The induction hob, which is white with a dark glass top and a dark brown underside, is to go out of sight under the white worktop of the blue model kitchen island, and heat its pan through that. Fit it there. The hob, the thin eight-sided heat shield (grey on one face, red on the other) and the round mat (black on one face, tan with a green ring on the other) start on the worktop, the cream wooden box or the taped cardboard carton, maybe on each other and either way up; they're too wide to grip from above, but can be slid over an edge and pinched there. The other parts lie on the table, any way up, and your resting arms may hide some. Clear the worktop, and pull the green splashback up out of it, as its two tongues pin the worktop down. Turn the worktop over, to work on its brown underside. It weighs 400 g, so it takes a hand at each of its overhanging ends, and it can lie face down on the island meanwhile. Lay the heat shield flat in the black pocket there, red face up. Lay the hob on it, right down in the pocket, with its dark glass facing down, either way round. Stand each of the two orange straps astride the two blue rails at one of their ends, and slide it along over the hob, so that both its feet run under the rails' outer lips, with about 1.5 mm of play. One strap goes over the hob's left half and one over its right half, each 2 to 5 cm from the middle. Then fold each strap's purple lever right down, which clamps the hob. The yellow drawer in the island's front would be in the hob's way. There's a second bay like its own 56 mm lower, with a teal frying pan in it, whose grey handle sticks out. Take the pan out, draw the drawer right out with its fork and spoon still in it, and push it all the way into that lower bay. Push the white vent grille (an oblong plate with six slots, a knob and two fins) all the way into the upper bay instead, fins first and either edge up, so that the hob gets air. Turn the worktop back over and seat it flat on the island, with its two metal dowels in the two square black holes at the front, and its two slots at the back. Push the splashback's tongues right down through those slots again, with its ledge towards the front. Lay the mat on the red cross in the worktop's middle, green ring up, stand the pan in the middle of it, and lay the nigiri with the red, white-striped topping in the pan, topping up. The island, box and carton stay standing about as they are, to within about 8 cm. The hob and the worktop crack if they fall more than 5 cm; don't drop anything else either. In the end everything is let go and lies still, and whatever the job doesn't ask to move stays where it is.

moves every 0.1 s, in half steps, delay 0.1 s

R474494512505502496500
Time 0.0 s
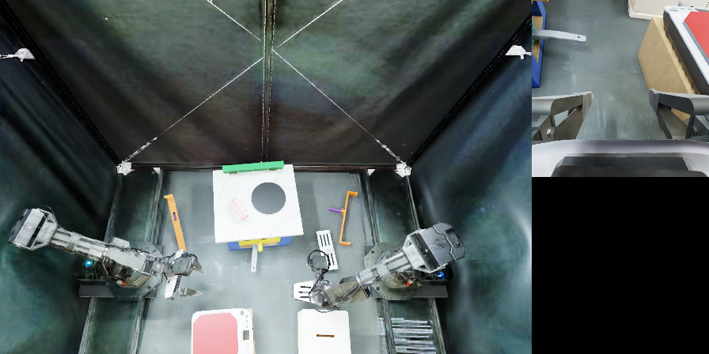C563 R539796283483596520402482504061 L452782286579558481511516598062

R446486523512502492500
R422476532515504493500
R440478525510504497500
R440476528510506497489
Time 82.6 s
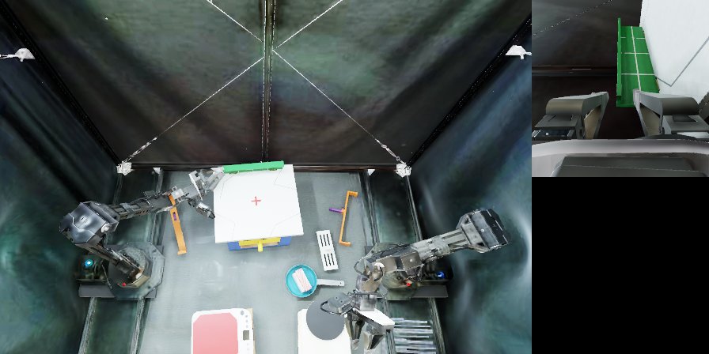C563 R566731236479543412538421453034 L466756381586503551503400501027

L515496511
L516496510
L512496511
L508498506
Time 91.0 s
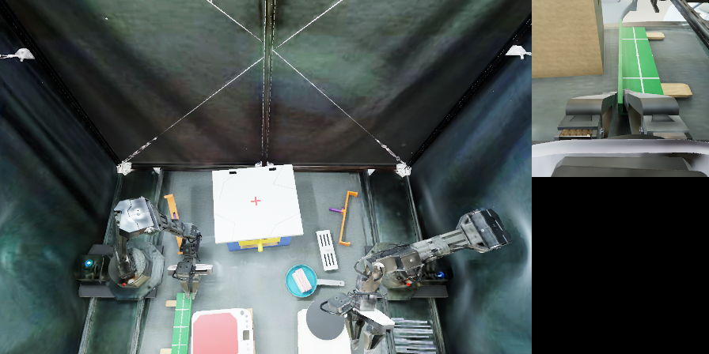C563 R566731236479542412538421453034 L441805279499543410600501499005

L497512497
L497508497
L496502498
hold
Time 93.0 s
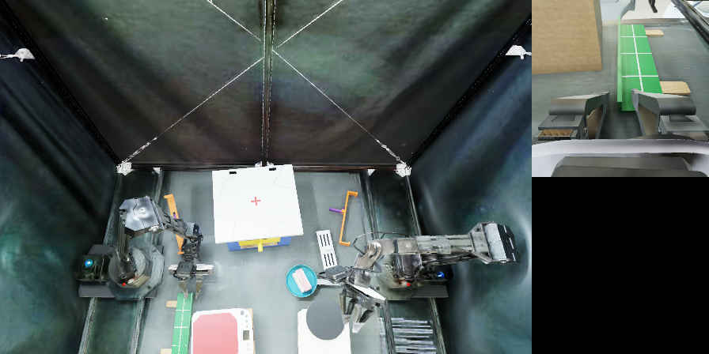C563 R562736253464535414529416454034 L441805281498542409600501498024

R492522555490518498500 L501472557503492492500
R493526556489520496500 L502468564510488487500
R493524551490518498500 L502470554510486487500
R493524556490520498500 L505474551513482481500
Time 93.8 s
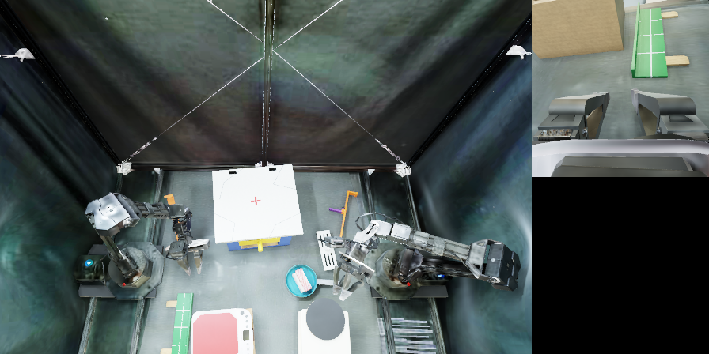C563 R557742272445527421518411458034 L443797300518552417598483511024

R490532577485526497500 L509478553521472472505
R488534581483528496500 L508476556522470471505
R491534579482528497500 L508478556521470472505
R493532577482528497500 L510478557521470472500
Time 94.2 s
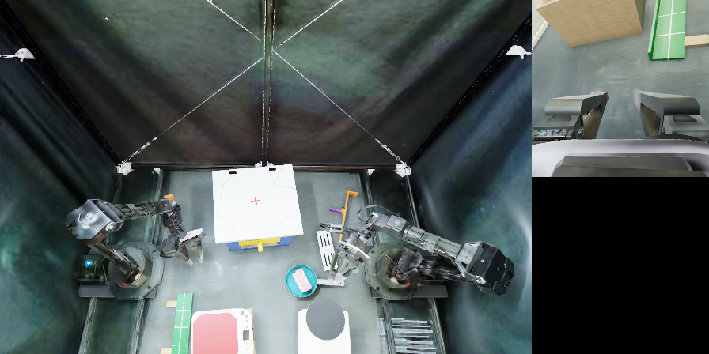C563 R554747285434522428511408462034 L445793309539558429591464521029

R493530577482528500505 L510480557521472472500
R494530576482528500505 L510478557522470471500
R497530576482528500500 L510478557522470471500
R497530576482528500500 L510476557521468472500
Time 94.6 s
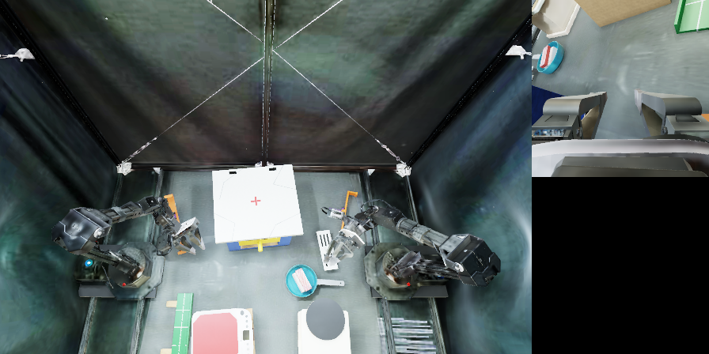C563 R552752299423516439505405470038 L447789320560558445579445527030

R497530576483526502500 L508476559521468472505
R497530576483526502500 L507476560521470472505
R497528576483528502500 L508476562521470472505
R497526579486528502500 L508474562519468470500
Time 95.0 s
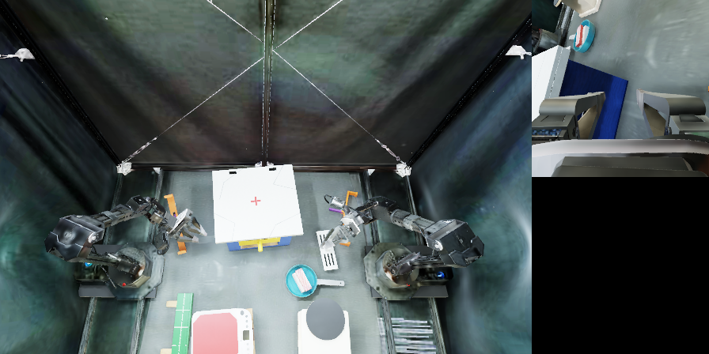C563 R550757313414511450500402479038 L449785330577553465563427528035

R495524580487528503500 L508474562519468470500
R495524580487528503500 L506474563521468472500
R494524579487528503500 L504474563519466473500
R493524577487528503500 L502472564519466473500
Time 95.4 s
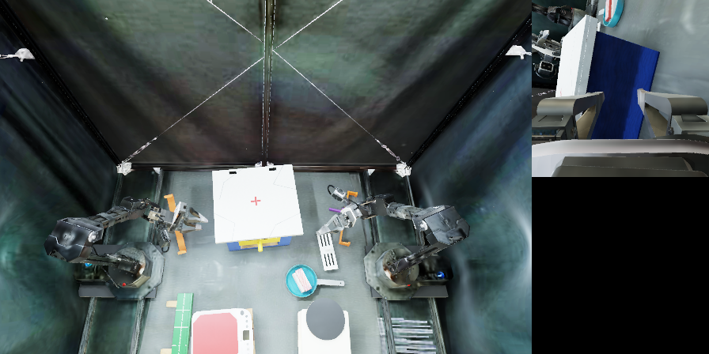C563 R548762327407507465497401489038 L451779341590542487544413524037

R490522574487528503500 L501474565519468470500
R489522573488528505500 L501474565519468470500
R484520564488526505500 L499478564519468470500
R483516554490524503500 L498480562519468473500
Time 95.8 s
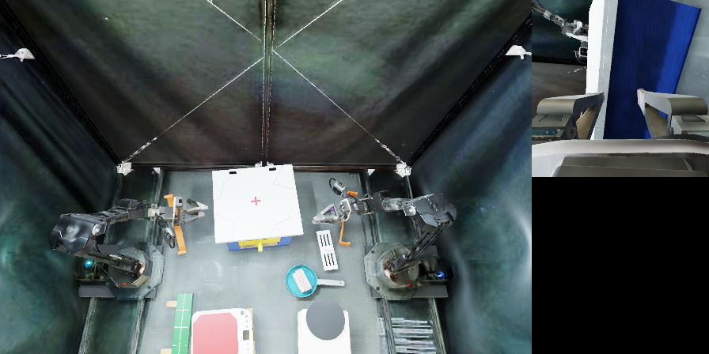C563 R545767342402503482497400499038 L452774353596524511523403513037

R489506533494516502500 L497488542510478481500
R482502516498508504500 L497492537507480484500
R477498507500504503500 L500496531510482484500
R474498501500504503500 L502496527510484484500
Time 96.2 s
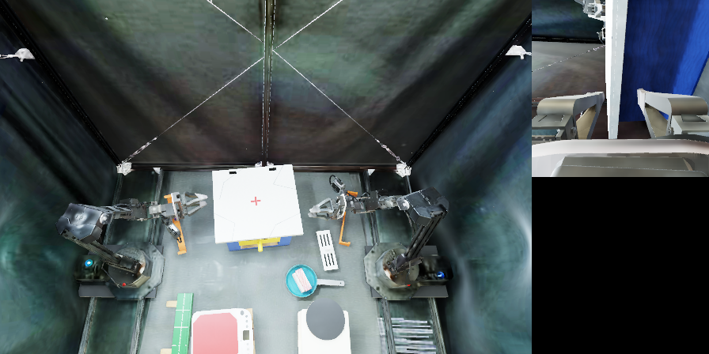C563 R542769347401502490497400503038 L451771362596512526511401505037

R483498499 L500500518505488488500
R489496496 L503500513502492490500
R492496497 L506500510500494494500
R493494495 L511500507500496494500
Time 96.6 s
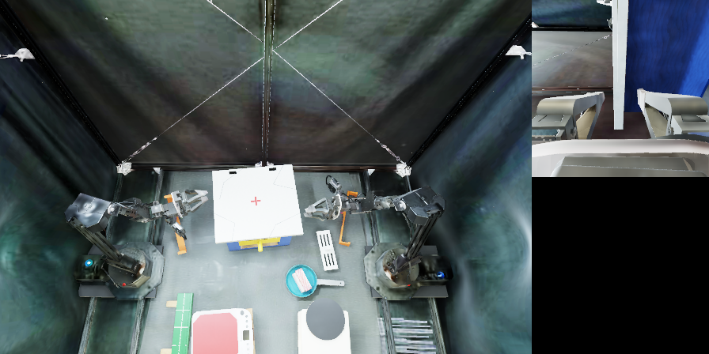C563 R539769348400502491498400504038 L452771364595506531506400502037

R492496494 L511500509502496496500
R493496492 L511500509502498496500
R493496492 L511498509503498495500
R495494494 L509498508
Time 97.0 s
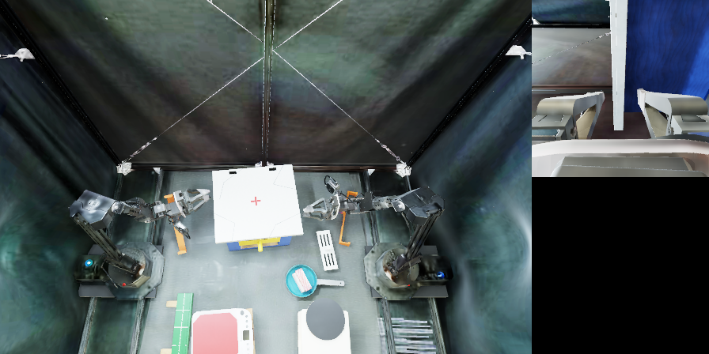C563 R538769347400502491498400504038 L454772366594503533504400500037

R499494496 L505498503
R500494497
R502494496
R500494494
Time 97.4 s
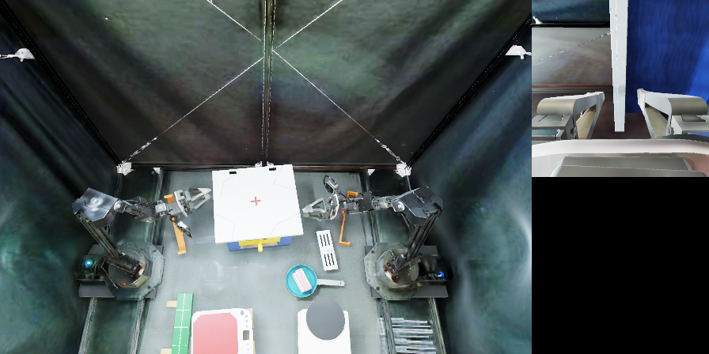C563 R537769347400502491498400504038 L454771367594502533503400500037

R502494496
R503494495
R503494495
R503494495
R503494495
R503494495
R502494493
R502496496
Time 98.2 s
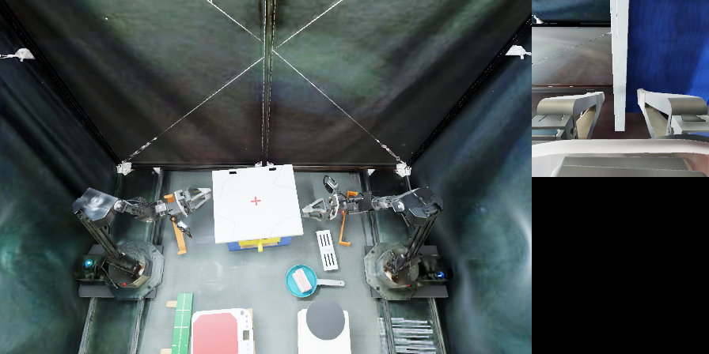C563 R537769347400502491498400504038 L454771367594502533502400500037

R502498496
R502496496
R502496496
R502496496
R502498496
R502498496
R502496496
R502496496
R502498496
R502498496
R502498496
R502498496
R502496496
R500498497
hold
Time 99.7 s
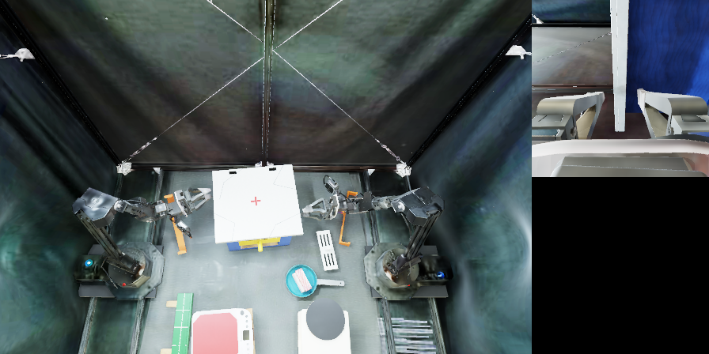C563 R537769347400501491498400503038 L454771367594502533502400500037

hold
R489500496 L512500505
R478498495 L522500507500498500500
R472500495 L525502508
R476498500 L518502506
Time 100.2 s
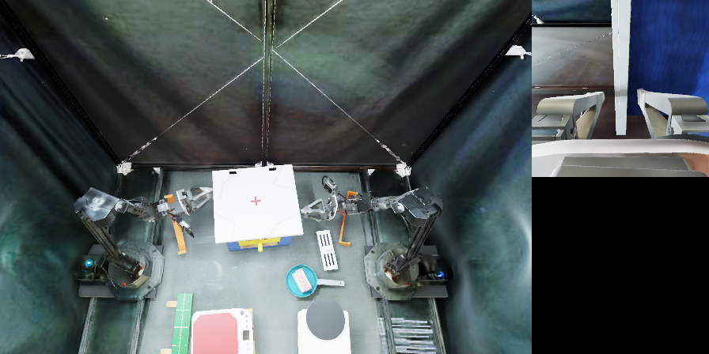C563 R535769346400501491498400503038 L457771367594501533502400500037

R480498504 L515504508
R481500506 L512504508
R484500506 L514504507
R483502504 L511504507
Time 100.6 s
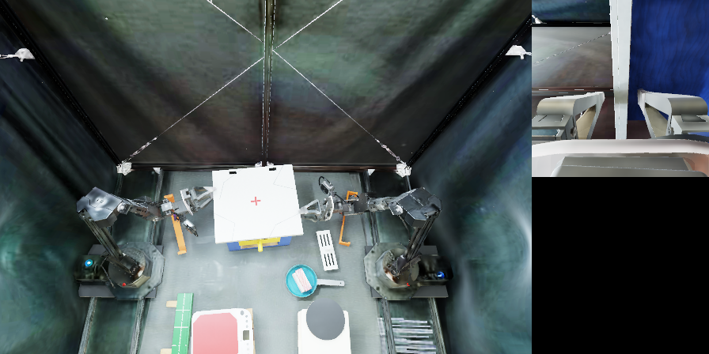C563 R532768346400501491498400502038 L460771368594502534502400499037

R483502504 L512502505
R484502503 L511502507
R488504505 L507504505
R494502505 L503502503
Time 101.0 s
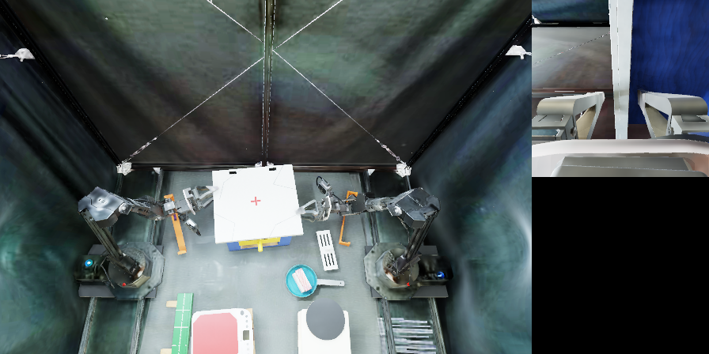C563 R530768345400501491498400502038 L462771369594502534502400499037

R495504507
R497504505
R497502505 L498504501
R497502505 L498504501
R497504505
R497502505
R497502505497498500478 L500502500499498498479
R497502505497498500478 L500502500500498500479
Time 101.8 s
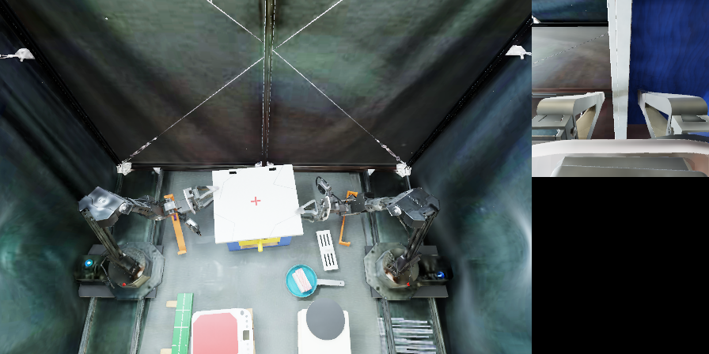C563 R530769345400501491498400502034 L462771369594502534502400499033

R497502505497500500470 L500500500500500500472
R497502505499500498482 L499502498500500500483
R498504504499500498486 L499502498500500500486
R498504504499500498486 L499500498500500500486
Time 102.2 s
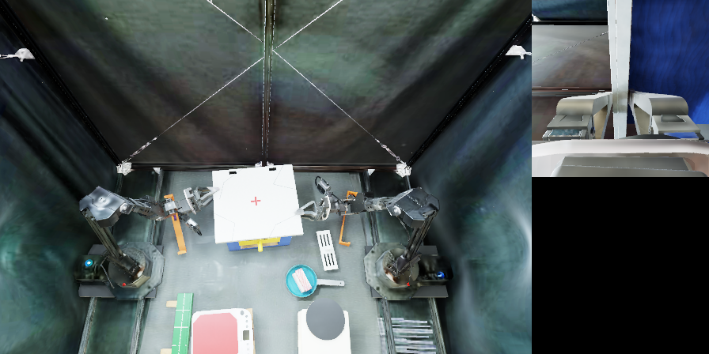C563 R529768345401501490499400502015 L462771369594502535502400500015

R500504506499500498486 L499500498500500500486
R498504504
R498504507
R498506507
R498506507
R498506507
R498506507
R498506507
R498504504
R500504506
R498482504 L499476498
R500458503 L500454500
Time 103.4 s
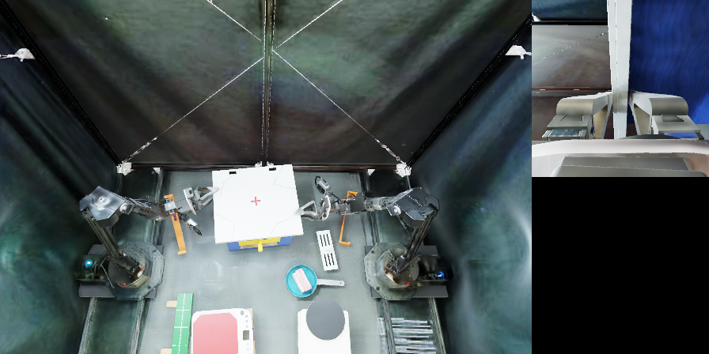C563 R529768345401501489499400503015 L462771369594502535502400500015

R501434502492502499490 L500440500492500499490
R500424503486502499490 L500438500485500497490
R501426507473502497490 L501452502473502497490
R502428511465502496490 L503462503465500496490
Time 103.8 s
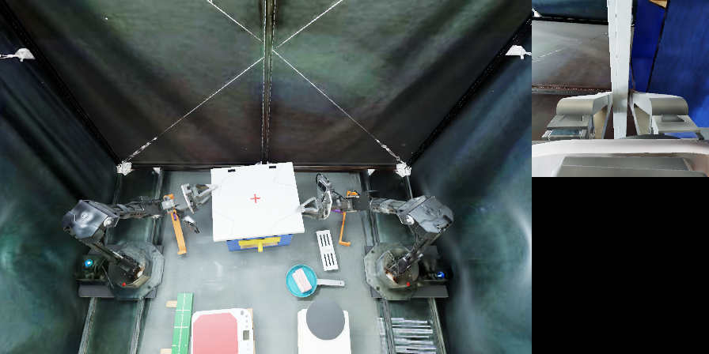C563 R529758345401502489497401512015 L461764368594505534502400509015

R502430514461502494490 L503466503461500494490
R502430514461502494490 L503468503461500494490
R502430517462504496490 L504468502461500494490
R500432518461504497490 L504466502461500494490
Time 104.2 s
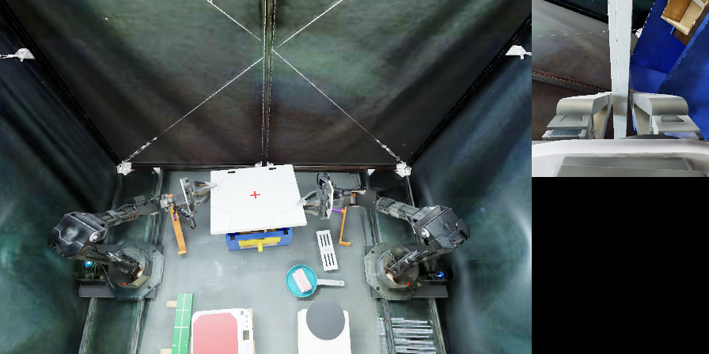C563 R529747346401502488493408538015 L461760366594511532499406535015

R501432520461504497490 L504466499461500494490
R501432523461502497490 L504464499459500493490
R501432526461502497490 L503462497461500494490
R501434526462502496490 L505462496461500494490
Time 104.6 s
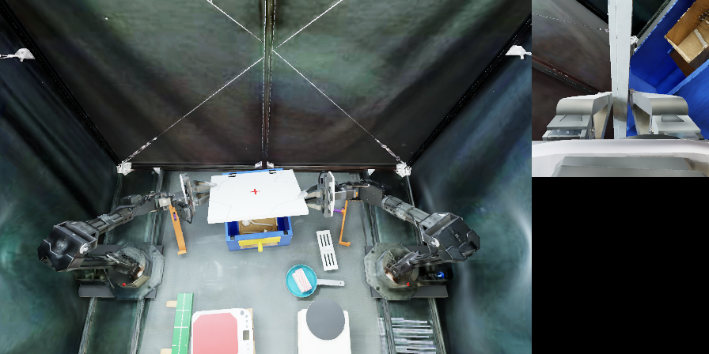C563 R529737348401502488491423563015 L462758364595517528496420561015

R501436526462504496490 L505462496461500494490
R501440526462504496490 L505464496461500494490
R499444527462502496490 L505464493461500494490
R499448527461502497490 L505466493461500494490
